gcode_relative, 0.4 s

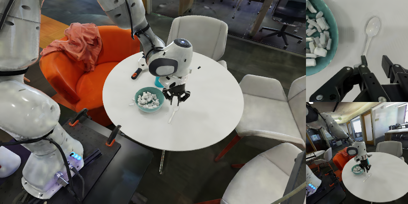R 475 -277 102, 2 -2 -100, 26 -97 2, 31. Camera -67 -420 756, 58 29 -76, 45 -89 0

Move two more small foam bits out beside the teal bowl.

G91 G1 X9.0 Y44.9 Z5.6 A-0.3 B0.0 C15.3 S31.6
